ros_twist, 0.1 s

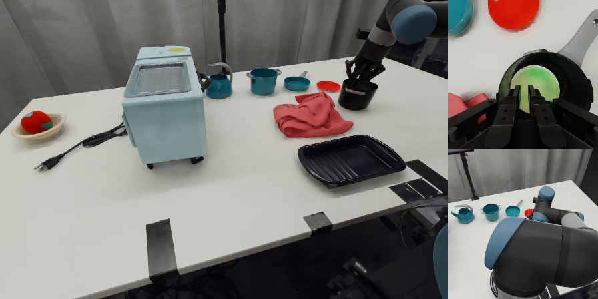R 665 -345 86, 24 0 -97, -50 -86 -12, 12. Camera 147 380 416, 72 -29 -63, -40 -92 -4

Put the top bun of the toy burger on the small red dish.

twist: {linear: {x: -0.025, y: -0.019, z: 0.173}, angular: {x: -0.01, y: 0.02, z: -0.07}}
gripper: {position: 0.012}
